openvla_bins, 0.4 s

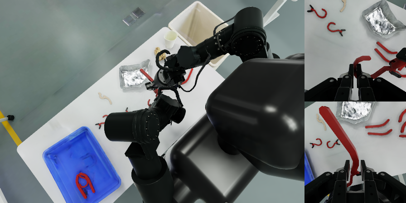R 19 -65 854, -21 18 96, 92 -31 26, 25. L -3 23 853, -27 -4 96, 45 -89 9, 8. Camera 1121, 0 -26 -96

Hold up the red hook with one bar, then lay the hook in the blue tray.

148 113 108 118 128 155 76 128 128 128 127 132 126 0
